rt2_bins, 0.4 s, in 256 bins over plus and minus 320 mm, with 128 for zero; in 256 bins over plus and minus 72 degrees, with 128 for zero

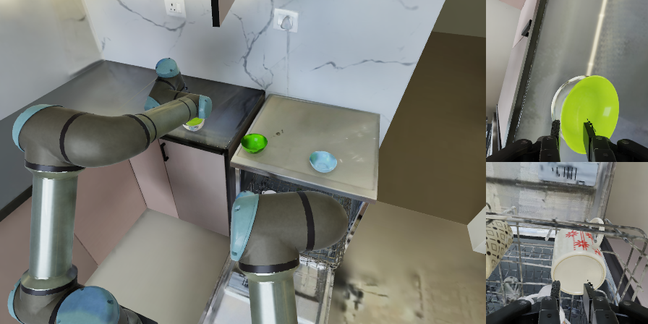R 584 103 -805, 42 4 -91, -10 99 0, 26. L 805 500 -510, 42 10 -90, 87 22 43, 27. Camera -83 -106 199, 68 26 -69, 36 -93 0

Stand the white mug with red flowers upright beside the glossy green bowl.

0 128 127 127 128 128 128 167 128 128 128 128 128 128 178
